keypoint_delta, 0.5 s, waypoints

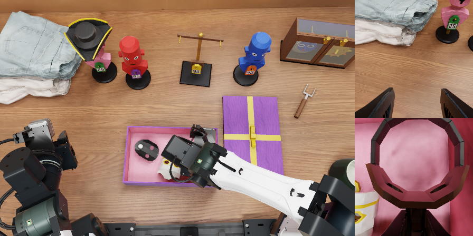R 64 831 159, 4 96 26, 99 -1 -11, 15. L -292 695 193, -17 57 81, 98 -1 22, 42. Camera 899, 0 94 33, 100 0 0

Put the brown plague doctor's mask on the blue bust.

R514425524505498507475500511 L500500500505500501496500499
